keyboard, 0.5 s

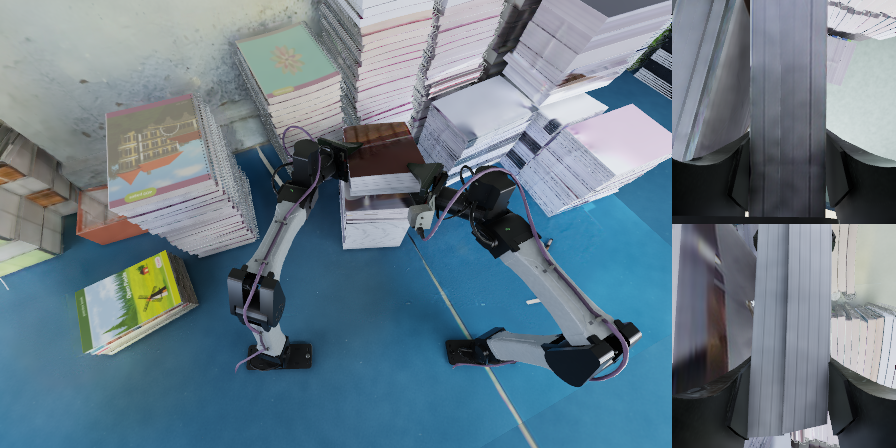R 175 544 406, -83 20 52, -7 -96 26, 57. L 47 578 516, 60 22 77, 0 -96 28, 55. Camera 921, -2 89 45, 100 2 0

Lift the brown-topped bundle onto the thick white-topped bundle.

R> d1 x38 L> d1 r7 s2 i1 e1 l1 z23
